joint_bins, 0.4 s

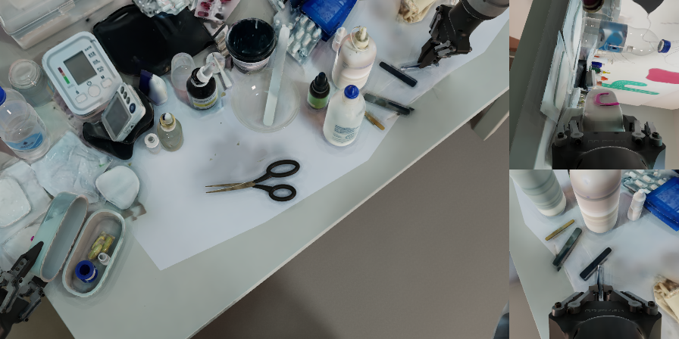R joints -157 -42 61 46 62 15 -59, 486 -483 18, 1 36 -93, 96 -27 -10, 8. L joints 41 -32 53 -62 -130 34 67, 449 220 72, 52 -85 3, 13 12 98, 62. Camera 101 34 1262, 26 -13 -96, -44 -90 0

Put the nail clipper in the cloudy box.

137 132 127 128 126 128 120 0 128 128 128 128 128 128 128 51
